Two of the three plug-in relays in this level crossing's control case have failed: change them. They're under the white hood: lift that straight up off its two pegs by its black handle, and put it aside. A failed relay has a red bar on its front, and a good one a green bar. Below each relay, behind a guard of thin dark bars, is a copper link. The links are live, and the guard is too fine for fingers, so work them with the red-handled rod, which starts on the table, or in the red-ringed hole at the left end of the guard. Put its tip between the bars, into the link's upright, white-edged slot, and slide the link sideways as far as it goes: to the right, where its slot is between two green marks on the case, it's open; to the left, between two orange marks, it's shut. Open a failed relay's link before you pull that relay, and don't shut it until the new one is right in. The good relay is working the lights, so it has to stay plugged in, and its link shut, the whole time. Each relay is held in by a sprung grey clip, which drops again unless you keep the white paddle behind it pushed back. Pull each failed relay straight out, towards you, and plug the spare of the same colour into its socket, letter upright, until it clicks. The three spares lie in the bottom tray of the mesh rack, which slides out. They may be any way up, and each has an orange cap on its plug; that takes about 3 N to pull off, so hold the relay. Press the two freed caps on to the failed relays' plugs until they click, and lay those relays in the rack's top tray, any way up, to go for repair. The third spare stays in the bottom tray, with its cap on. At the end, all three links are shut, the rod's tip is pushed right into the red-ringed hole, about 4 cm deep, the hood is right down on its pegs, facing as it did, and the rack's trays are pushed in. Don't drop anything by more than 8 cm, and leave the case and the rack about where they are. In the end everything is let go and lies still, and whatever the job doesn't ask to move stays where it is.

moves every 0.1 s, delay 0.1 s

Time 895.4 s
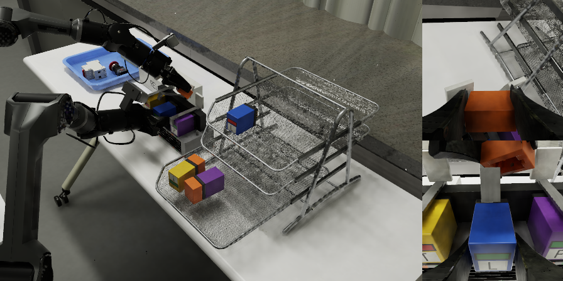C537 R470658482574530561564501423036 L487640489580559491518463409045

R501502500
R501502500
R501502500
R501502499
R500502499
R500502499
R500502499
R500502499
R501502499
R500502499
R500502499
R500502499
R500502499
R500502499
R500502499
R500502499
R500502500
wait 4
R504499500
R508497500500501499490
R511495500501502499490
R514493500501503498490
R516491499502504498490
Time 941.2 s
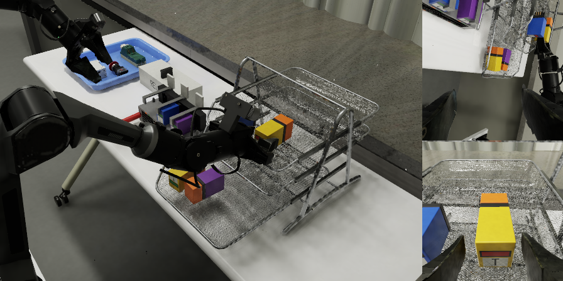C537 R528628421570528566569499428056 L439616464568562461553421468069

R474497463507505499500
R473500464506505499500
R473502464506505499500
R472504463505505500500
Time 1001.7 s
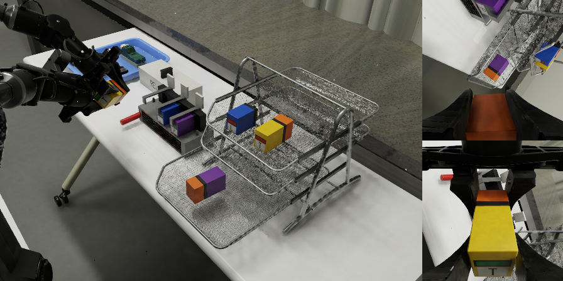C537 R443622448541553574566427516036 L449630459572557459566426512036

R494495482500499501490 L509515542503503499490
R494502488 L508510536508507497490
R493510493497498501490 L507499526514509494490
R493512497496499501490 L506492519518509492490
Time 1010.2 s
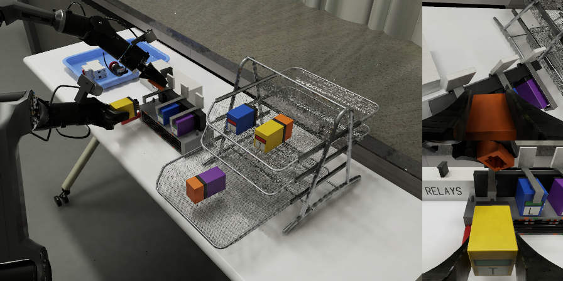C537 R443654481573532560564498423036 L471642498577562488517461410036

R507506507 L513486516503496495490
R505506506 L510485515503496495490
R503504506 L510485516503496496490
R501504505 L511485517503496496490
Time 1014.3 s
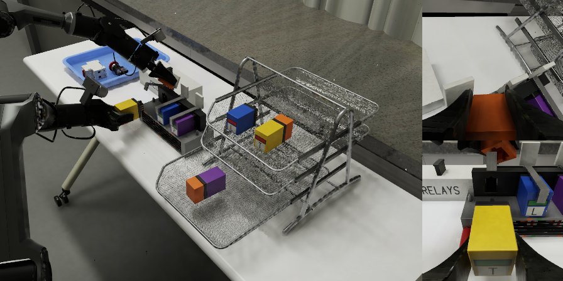C537 R445657483573532560564498423036 L476642501579561489517462409035

L501490511502496497490
L501491509502497498490
L501491509502497498490
L501491508502497498490
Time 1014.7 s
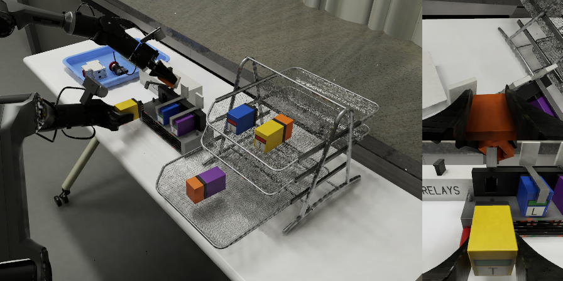C537 R445657483573532560564498423036 L476642502579560490518462409035

L501491508502497498490
L501491508502497498490
L501491508502497498490
L501491508501497498490
L501491508501497498490
L501491508502497497490
L501491508502498497490
L501491507502498498490
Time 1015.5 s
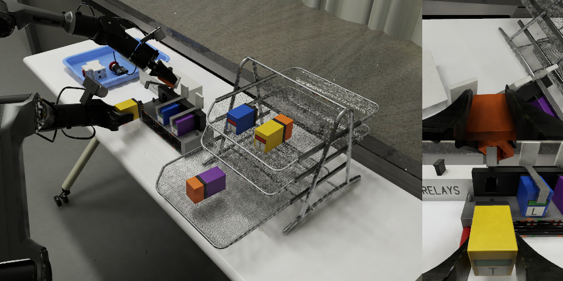C537 R445657483573532560564498423036 L477642503579560491518462409035

L501492507501497498490
L501491507501497498490
L501492507501497498490
L501491507501497498490
L501492507501497498490
R507499506499501500490 L501492507501497498490
R514498511 L501491507501498498490
R521500515 L501492507501497498490
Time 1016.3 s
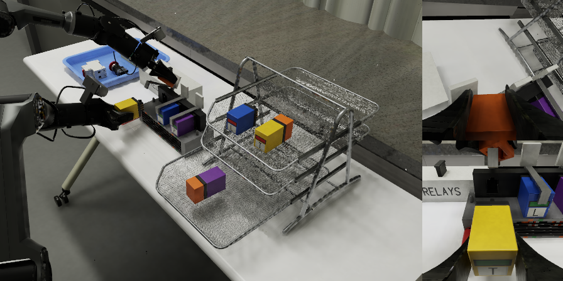C537 R445656484573532560564499423036 L477642503579560491518463409035

R525503515 L501492507501497498490
R519505510 L501492506501498498490
R516505509 L501492507501497498490
R513504510 L501492507501497498490
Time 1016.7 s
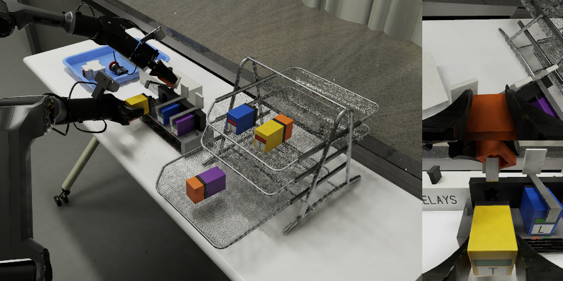C537 R451656489574532559563499422036 L477642503579560491518462409035

R512504510 L501492507501497498490
R511503508 L501492506501498498490
R510503507 L501492507501498498490
R509502507 L501492506501498498490
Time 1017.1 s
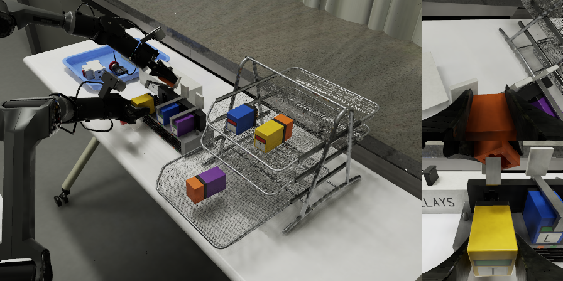C537 R455657492574532559563498422036 L477642503579560491518462409035

R509501507 L501492506501498498490
R509501506 L501493505501498498490
R508500506 L500493505501498498490
R505500504 L500493505501498498490
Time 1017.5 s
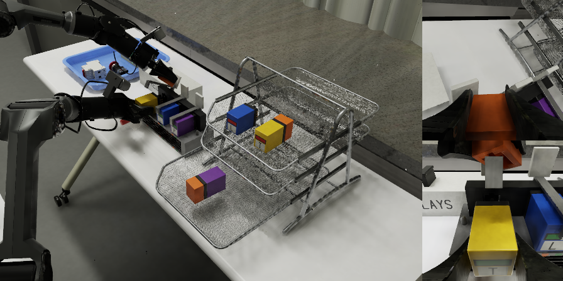C537 R457658494574532559563498422036 L477642503579560491518463409035

R503499502 L501493505
R502499502 L500493505
R501499502 L500493505
R502499502 L500493505
R502499501 L500493505
R501499501 L500493505
R502499501 L500493504
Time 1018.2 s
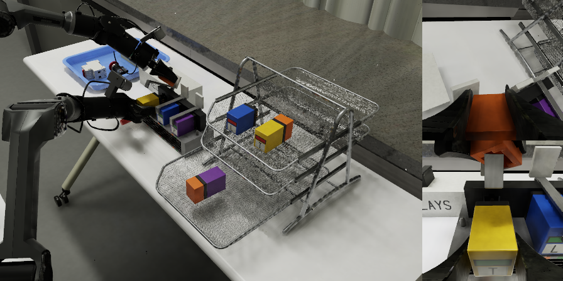C537 R458658494574533559563498422036 L477642504580560492519463409035

R502499501 L500494502
R502498501 L500495501
R502499501 L500495500
R501499501 L500495499
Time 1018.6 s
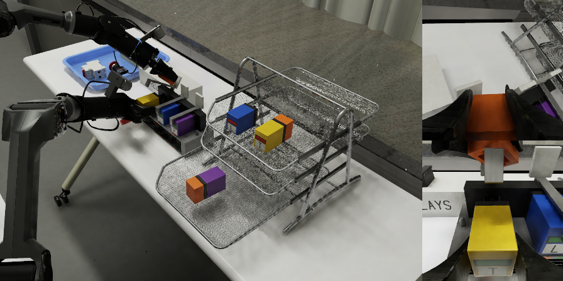C537 R458658494574533559563498422036 L477641505580559493519463409035

R501499501 L500495499
R502498501 L500495500
R502499501 L500495500
R501499501 L500495499
R501499501 L500495499
R502499501 L500495500
R502498501 L500495499
R501499501 L500495500
R502499501 L500496500
R502499501 L500495499
R502499501 L500495499
R501499501 L500496499
R502498501 L500496499
R504499503 L500495499
R506500504 L500496499
R506501504 L500496499
R507501504 L500496499
R507502504 L500496499
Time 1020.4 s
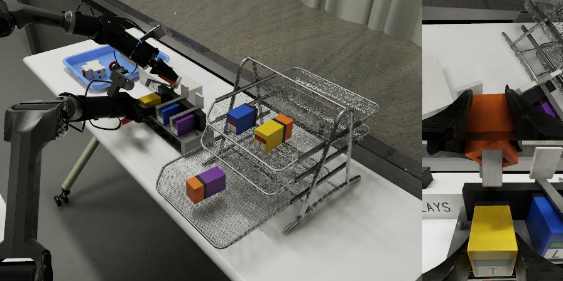C537 R459658495574533559563498422036 L477641505580559493520463409035

R505502503 L500496499
R504502502 L500496498
R504502501 L500496499
R503502500 L500497499
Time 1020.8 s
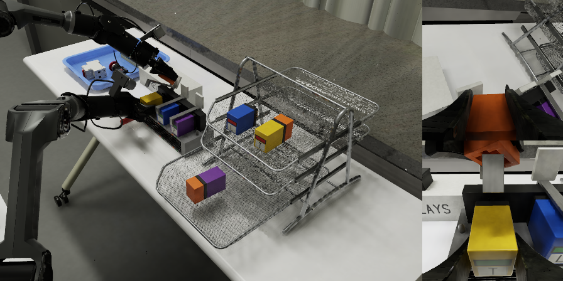C537 R460658496574532559563499422036 L477641505580559493520463409035

R503502500 L500498498
R503502500 L500498498
R503502500 L500498498
R503502500 L500498498
R503502500 L500499498
R503502500
R503502500
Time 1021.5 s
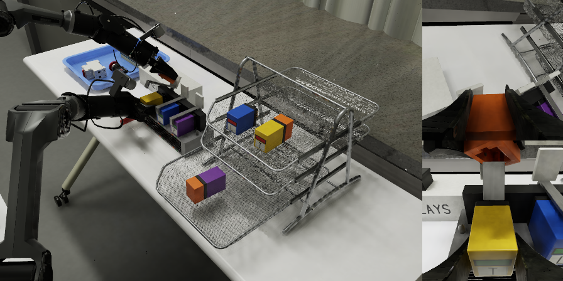C537 R460658496574533559563499423036 L477640505581559493519463409035

R502502499
R501501499
R501502499
R501502499
R501501499
R501502499
R501502499
R501501499
R501501499
R501502499
R501502499
R501501499
R501502499
R501502499
R505500499
R510498499501501500490
R513497499501502499490
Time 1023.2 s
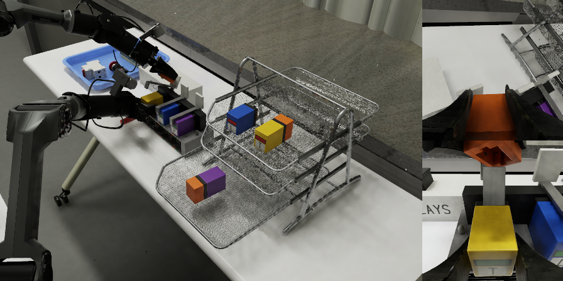C537 R461658496573533560564498423036 L477640505581559493519463409035

R516495498501503499490
R518494498501504498490
R520493497502505498490
R518493496502505498490
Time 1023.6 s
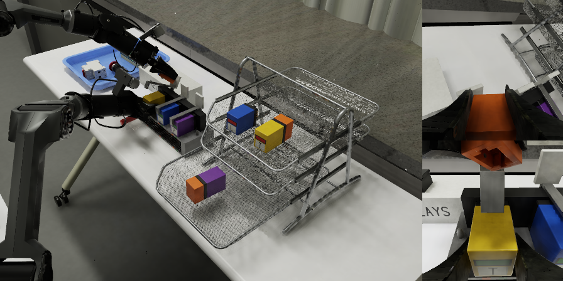C537 R462658497573533560564499423036 L477640505581559493519463409035

R516493495501505498490
R516493495501505498490
R516493495501504498490
R514494496501504498490
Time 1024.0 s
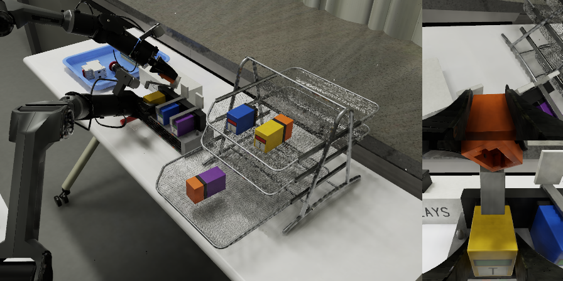C537 R462658497573533560564499423036 L477640505581559493519463409035

R511496497501503498490
R508496497501503499490
R506497498
R504498499500502499490
R504498499
R504498499
R504497499
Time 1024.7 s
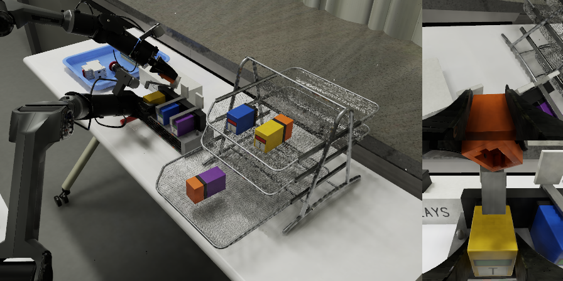C537 R462658497573533560563499423036 L477640505581559493519463409035

R504498499
R504498499
R504498499
R504498499
R504498499
R504498499501501499522
R504498499501501499522
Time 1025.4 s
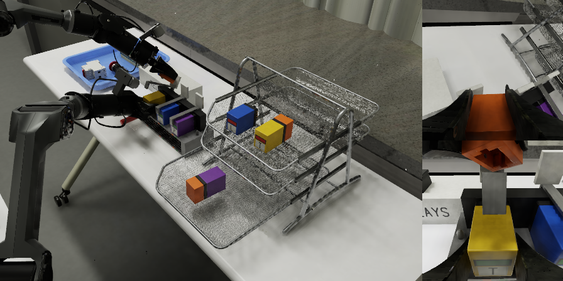C537 R462658497573533559563498423039 L477640505581559493519463409035

R504498499501501499516
hold
R498498500
R498499500
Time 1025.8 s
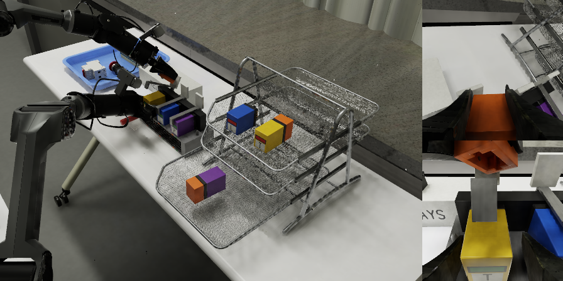C537 R464658497574532559563498422057 L477640505581559493519463409035

R498499500
R498499500
R498499500
R489498494
R480498488
R470497479500500500500
R462494476
R469492482
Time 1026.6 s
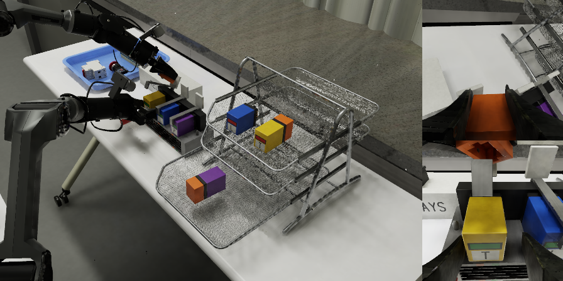C537 R459659493574533558562498422057 L477640505581559493519463409035

R473490478501498500500
R475489472500498499500
R478489469
R489486466499497497500 L493499494500501501490
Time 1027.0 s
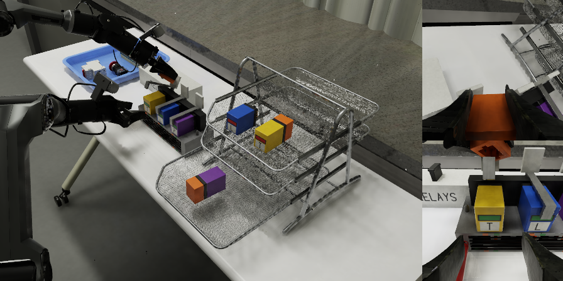C537 R450655486573533560564498424057 L477640505581559493519463409035

R499485463498494495500 L487498487
R503490472498495496500 L488498489499501501490
R510492472499494497500 L486495487
R514493469498493498500 L483493485499502501490
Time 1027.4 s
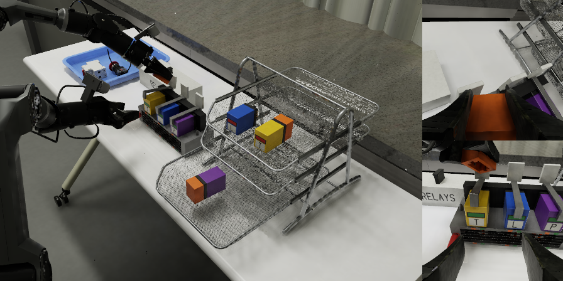C537 R448649476570530565569495428057 L473639502580560492519462409035

R515495470498494498500 L484492486
R516494469499494499500 L482481489499501500490
R517494466499494500500 L479471490
R519494462499494500500 L476465490498501501490
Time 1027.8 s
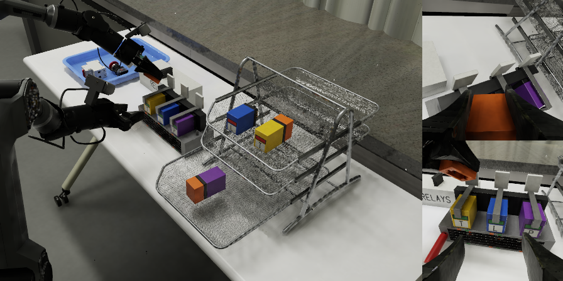C537 R453644466564529571575494434057 L467636499579560492519462410035

R520494461500495500500 L479473487494499503490
R520495462501496501500 L482485486490497505490
R521496462501497501500 L484494485487495506490
R515500472 L489500489490497506490
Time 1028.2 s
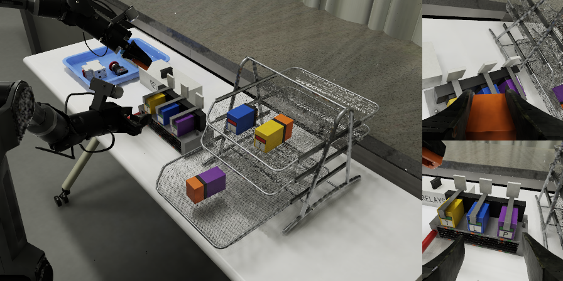C537 R460638454558528576580495441057 L461625495579560491523457413035

R516500472500500501500 L491501489490496506490
R518500469500501502500 L492501487489496506490
R522499463501502502500 L492501484488495506490
R517503473 L494502487491496505490
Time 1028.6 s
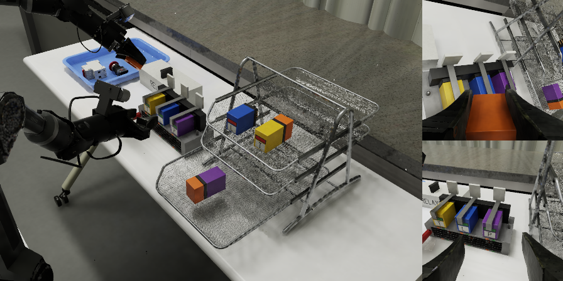C537 R464633445555526579582497443057 L457624492577563489531448420035

R517503473501503502500 L494503487491496506490
R519501470501503502500 L494503487490495506490
R523499464501504502500 L492503485488494507490
R518503473501504502500 L494503488491496506490
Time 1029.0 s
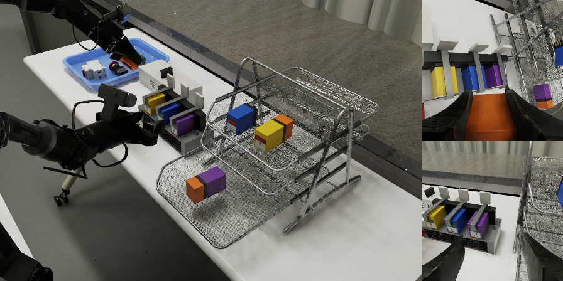C537 R470628435555524580583499444057 L455623488575565487538442428035

R521503476500506502500 L494503488492495506490
R526502474500507502500 L494504487491494507490
R531499470501509502500 L493503486489493508490
R523504479501507502500 L495505490492495506490
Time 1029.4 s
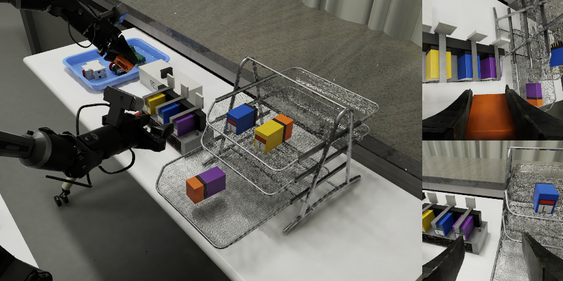C537 R476624426558522579581499441057 L452621484572568485546437437035

R529506490499508504500 L494505490492494506490
R538506497498509505500 L493504488492493507490
R545502499499510505500 L492504486490492508490
R548503507499510506500 L492504485490491509490
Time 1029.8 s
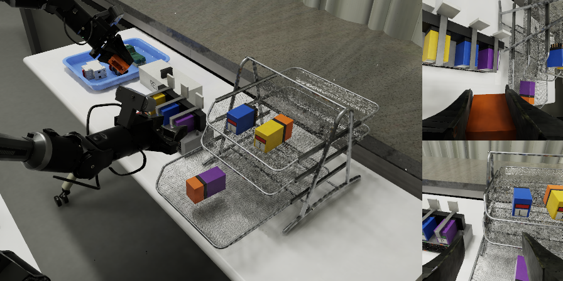C537 R484621421562523575577497437057 L450620481570570484554434448035

R548506513498510507500 L491504485490490509490
R547508515498510508500 L492505486490490509490
R543509514499510507500 L494510481490490509490
R540509512500509507500 L497516475491490509490
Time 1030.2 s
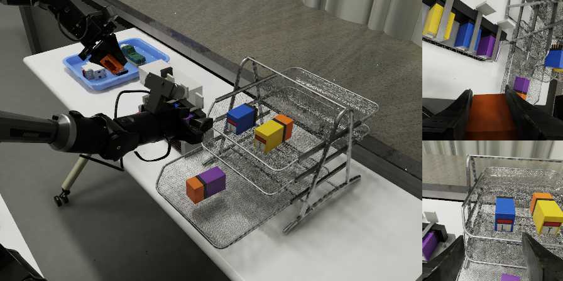C537 R497619425566527570573496432057 L446618475566573483564434462035

R529510509501507506500 L499516481494493507490
R518511505502506505500 L504519484498496504490
R511511503502505504500 L508519488
R509511502502504503500 L510519488
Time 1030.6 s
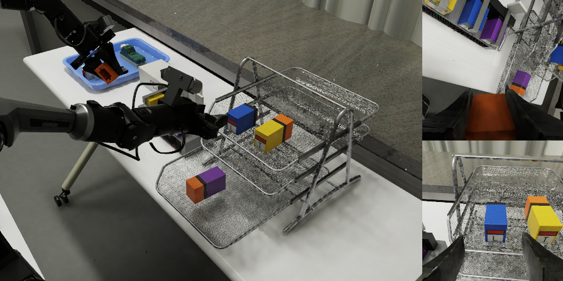C537 R503619427568530566570497429057 L444621467562576482571435471035

R509510503503504503500 L509518490
R508510503503504503500 L508515496
R508510503503504503500 L508515498
R508510503503504503500 L508515499
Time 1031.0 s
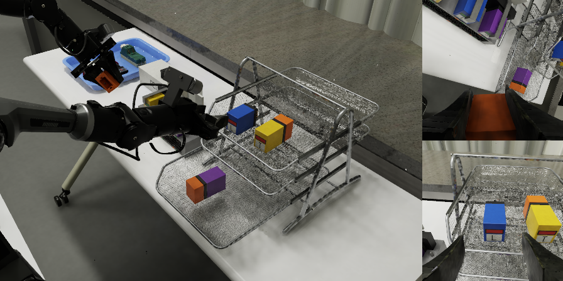C537 R504619426568531566570496429057 L445624463563576482571435472035

R508510503503504503500 L508516498
R508510503503504503500 L508517497
R508510503503504503500 L508518497
R508510503503504503500 L509518498
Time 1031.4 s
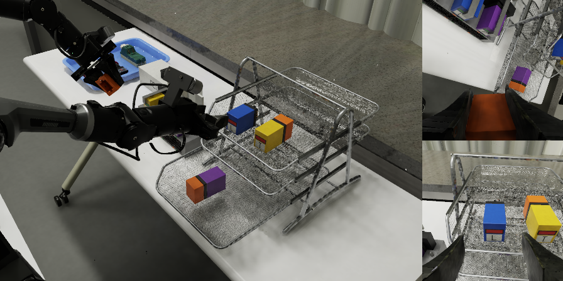C537 R504619427568531566570497429057 L446624460563575482570435472035

R507506502503503502500 L508517500
R504501502503502501500 L507516503
R502498502 L507515504
R502497502 L507514504
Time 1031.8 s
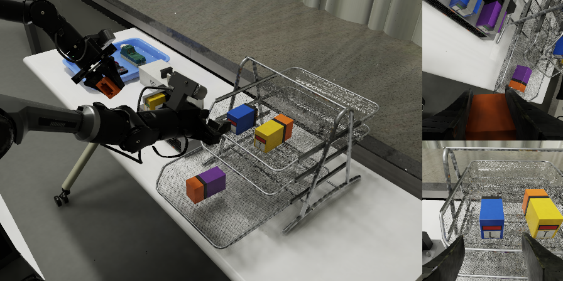C537 R505622427569532564568499427057 L446626459563575482570435472035

R501497501 L507514504
R501498501 L506513504
R501498501 L506513504
R501498501 L507513504
R501498501 L507513504
R501498501 L506513505
R501498501 L506513505
L507513505
L506513505
L506513505
